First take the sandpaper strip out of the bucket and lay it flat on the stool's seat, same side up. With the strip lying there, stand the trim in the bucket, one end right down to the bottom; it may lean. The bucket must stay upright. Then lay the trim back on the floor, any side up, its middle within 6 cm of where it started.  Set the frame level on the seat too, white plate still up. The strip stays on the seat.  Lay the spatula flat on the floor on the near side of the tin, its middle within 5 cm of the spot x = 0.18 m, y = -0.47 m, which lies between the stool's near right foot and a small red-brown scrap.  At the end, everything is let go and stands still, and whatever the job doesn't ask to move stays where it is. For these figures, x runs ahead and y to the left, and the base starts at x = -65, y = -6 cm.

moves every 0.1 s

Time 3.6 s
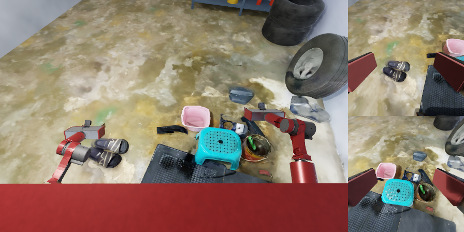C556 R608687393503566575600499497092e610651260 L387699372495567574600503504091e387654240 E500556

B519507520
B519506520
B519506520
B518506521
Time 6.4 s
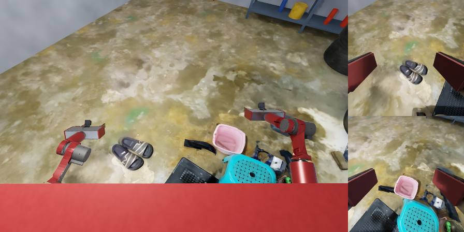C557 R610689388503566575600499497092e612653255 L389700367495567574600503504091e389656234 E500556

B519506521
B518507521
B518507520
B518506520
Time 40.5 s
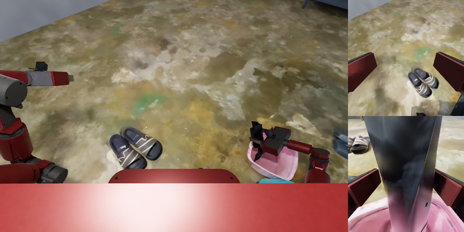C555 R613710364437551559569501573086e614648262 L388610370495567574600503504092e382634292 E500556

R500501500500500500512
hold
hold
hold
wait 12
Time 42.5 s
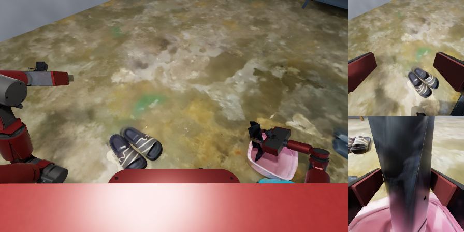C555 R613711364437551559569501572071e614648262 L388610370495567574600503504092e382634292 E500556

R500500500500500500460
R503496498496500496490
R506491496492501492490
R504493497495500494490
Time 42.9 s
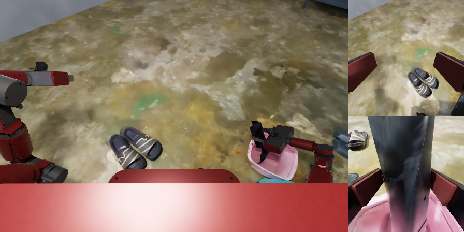C555 R616708364442558556570501571071e613648261 L388610370495567574600503504092e382634292 E500556

R500499498494499493490
R500501499489500489490
R500500500488500487490
R500500501489499487490
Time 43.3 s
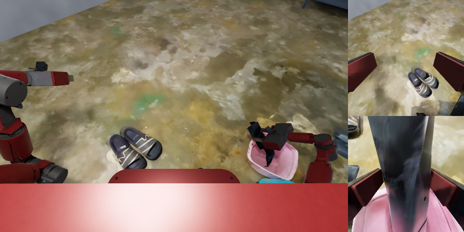C555 R616709362453576545570502571071e612648262 L388610370495567574600503504092e382634292 E500556

R500501500489499487490
R500500500489500487490
R500500501489500488490
R499500501488500488490
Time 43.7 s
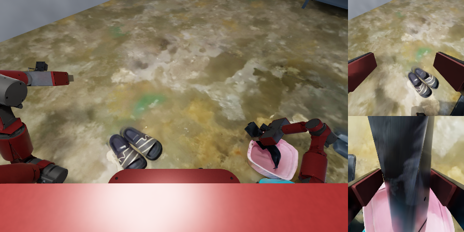C555 R616709362469590529570501571071e610647268 L388610370495567574600503504092e382634292 E500556

R499500502488500487490
R500500502489499487490
R500499501489499488460
R499500501488500488465
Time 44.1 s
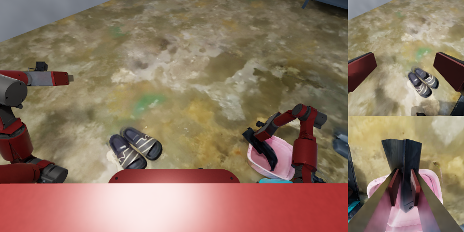C555 R615709363487598512570500571009e608644277 L388610370495567574600503504092e382634292 E500556

R499500501493500493482
R500500500500500500500
R500500500500500500500
hold
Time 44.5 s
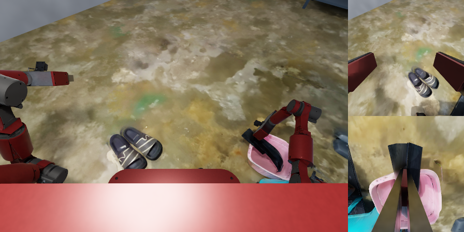C555 R614709363490599509570500571000e607643280 L388610370495567574600503504092e382634292 E500556

hold
hold
hold
R503497496501500500540
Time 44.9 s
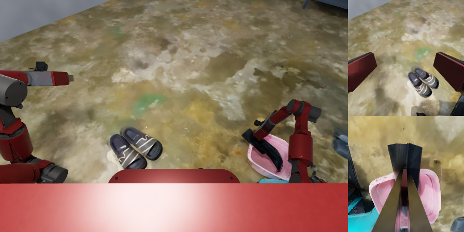C555 R615708363491599509570500571010e607643279 L388610370495567574600503504092e382634292 E500556

R507494492502500500540
R508494491503501500540
R508494491503501500540
R507494491503500500534
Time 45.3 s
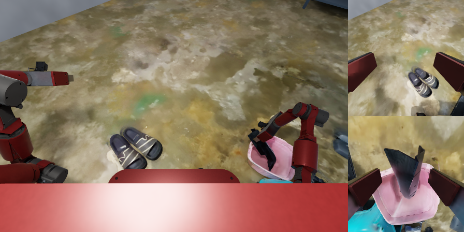C555 R618705359491599513571497571083e608645274 L388610370495567574600503504092e382634292 E500556

R506496493502500500515
R506501492503501500500
R507504491506501500500
R507505489506501499500
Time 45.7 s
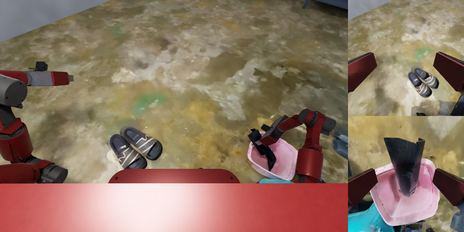C555 R621706356492598520572492569091e609648266 L388610370495567574600503504092e382634292 E500556

R507505489506501499500
R507505490505501500500
R506505490505501500500
R506504491505501500500
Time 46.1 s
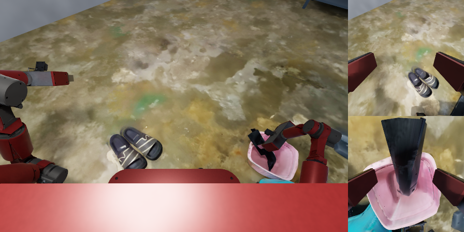C555 R624707352492596528573486567091e609650257 L388610370495567574600503504092e382634292 E500556

R506505491504501500500
R505504492504500500500
R505503493504500500500
R505503493504501500500
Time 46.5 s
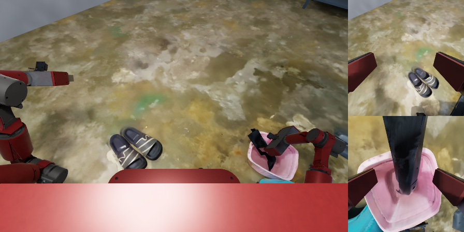C555 R626709348493594534573482566091e609651250 L388610370495567574600503504092e382634292 E500556

R503503495
R503503495502500500500
R503502496503500500500
R503503495503501500500
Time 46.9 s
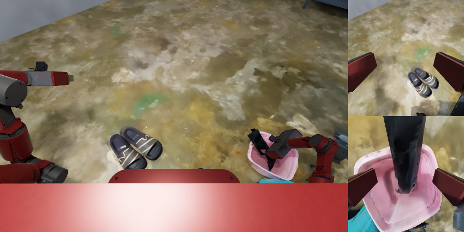C555 R628710346493592538574479564091e609652245 L388610370495567574600503504092e382634292 E500556

R503502496
R502502496502500500500
R502501498
R502502497502500500500
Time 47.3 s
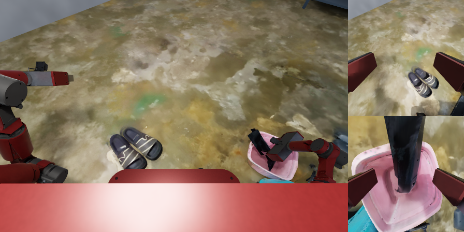C555 R629710345493591540574477563091e609652242 L388610370495567574600503504092e382634292 E500556

R502501497
R502502497501501500500
R502502498502501500500
R502501497
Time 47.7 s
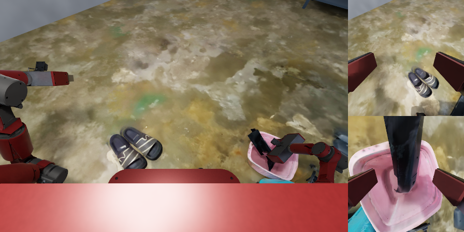C555 R630711344494590542575476562091e609652239 L388610370495567574600503504092e382634292 E500556

R502501497502500500500
R502502497
R502502497502500499500
R502501498
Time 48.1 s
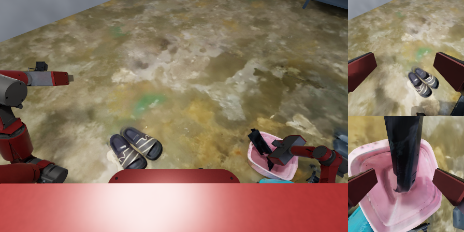C555 R631711343494589545574474561091e609652236 L388610370495567574600503504092e382634292 E500556

R501501498
hold
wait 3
R502506502501499506500
R504511503502497511500
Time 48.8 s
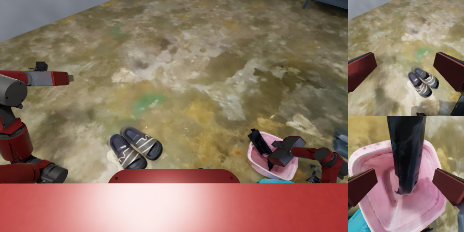C555 R631713342488588546575478563091e610652236 L388610370495567574600503504092e382634292 E500556

R505510503502497510500
R505510504501497510500
R505512504501496512500
R505510503502497511500
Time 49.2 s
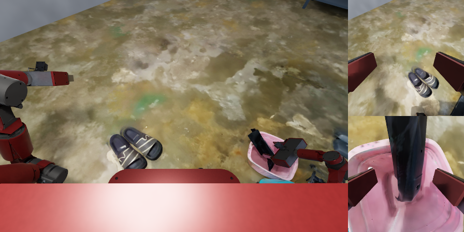C555 R633718344471583547574488566091e617651241 L388610370495567574600503504092e382634292 E500556

R503510504501498508500
R500512506501498507500
R499512506501498507500
R499512506501498507500
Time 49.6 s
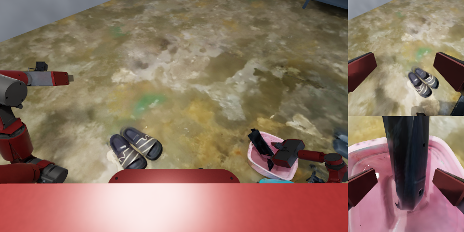C555 R633723346460579547572495569091e621649246 L388610370495567574600503504092e382634292 E500556

R500510506501498506500
R498509506
R495510507
R494511507
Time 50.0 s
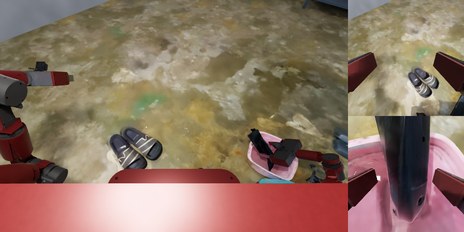C555 R632727348457577547572498570091e623648251 L388610370495567574600503504092e382634292 E500556

R494511506
R494511506
R494510507
R496508506
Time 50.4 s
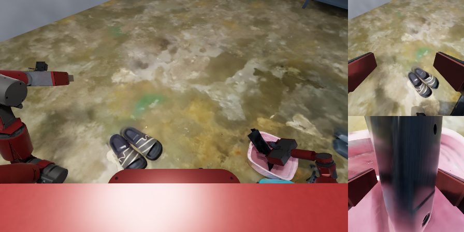C555 R630731351457577547572498570091e622648255 L388610370495567574600503504092e382634292 E500556

R496506504
R498503502500500500460
R499501501500500500460
R500501500500500500460
